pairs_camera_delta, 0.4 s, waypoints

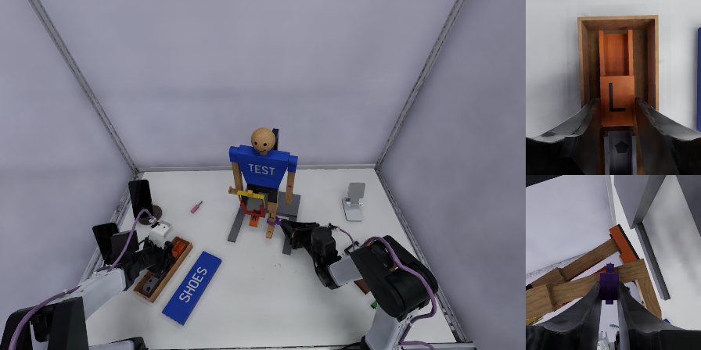R 80 172 860, -37 -44 82, -9 89 44, 15. L -324 282 837, 31 -3 95, 91 29 -29, 31. Camera 836, 0 -69 -72

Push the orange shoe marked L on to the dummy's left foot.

R: position x=+0 y=+0 z=+0 rotation rx=+0.2 ry=-0.1 rz=+0.0 grip=-15 | L: position x=+8 y=-22 z=-31 rotation rx=-0.7 ry=-0.4 rz=-0.2 grip=-31
